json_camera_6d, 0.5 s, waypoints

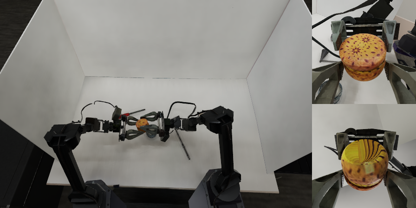R -66 92 945, -99 -5 -10, 5 61 -79, 61. L -75 120 965, 99 6 15, 8 63 -78, 62. Camera 1067, -2 -52 -85
{"right": {"position": [-0.066, 0.092, 0.945], "rotation": [-0.105, 0.793, 0.600, 0.051, 0.607, -0.793], "gripper": 0.061}, "left": {"position": [-0.075, 0.120, 0.965], "rotation": [0.139, -0.778, -0.613, 0.079, 0.626, -0.776], "gripper": 0.062}}

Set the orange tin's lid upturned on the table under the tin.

{"right": {"position": [-0.070, 0.076, 0.928], "rotation": [-0.124, 0.780, 0.613, 0.066, 0.623, -0.779], "gripper": 0.042}, "left": {"position": [-0.067, 0.142, 0.974], "rotation": [0.159, -0.787, -0.596, 0.060, 0.611, -0.790], "gripper": 0.045}}
